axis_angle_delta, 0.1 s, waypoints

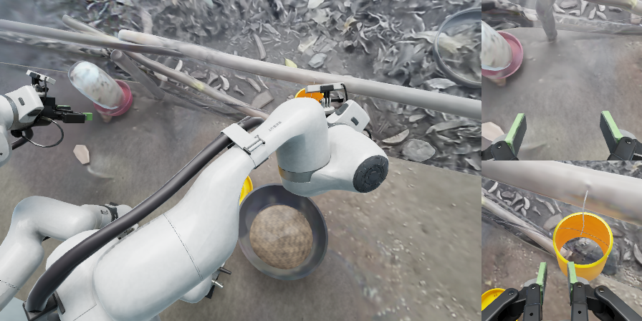R 528 -445 373, 56 41 -72, 46 -88 -15, 30. L 346 261 382, 45 -2 -89, -2 -100 0, 91. Camera 212 -471 1031, 20 23 -95, 32 -93 -16

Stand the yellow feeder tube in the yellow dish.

right position: 0.8 0.6 0.5; rotation: 0.80 -0.44 -0.42 2.5; gripper: 3.0
left position: 0.0 0.0 0.0
